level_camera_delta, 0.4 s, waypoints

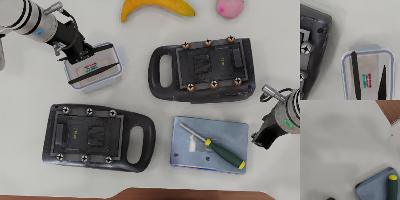R 165 630 121, -7 100 5, -58 0 -82, 34. L -177 667 299, 33 94 8, -27 1 96, 9. Camera 800, -6 96 27, 100 7 0

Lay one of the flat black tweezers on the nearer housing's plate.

R500500500500500500501 L505492360499526512494
